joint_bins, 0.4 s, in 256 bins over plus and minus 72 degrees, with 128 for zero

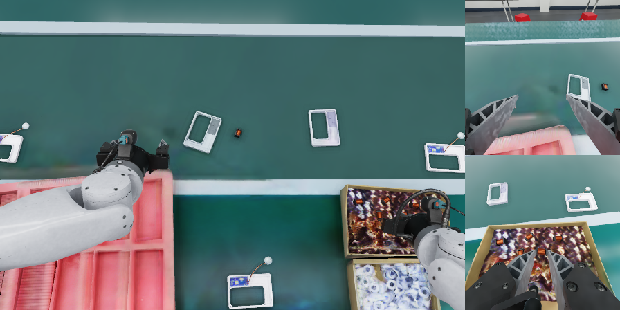R joints -3 6 -37 -120 101 16 -31, 339 -374 81, 51 -6 -86, -12 -99 -1, 19. L joints 15 -35 23 -109 -105 -2 49, 487 186 99, 72 -1 -69, -3 -100 -1, 82. Camera 155 -13 966, 34 0 -94, 1 -100 0

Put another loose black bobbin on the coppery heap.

126 124 126 131 128 124 130 99 128 128 128 128 128 128 128 255
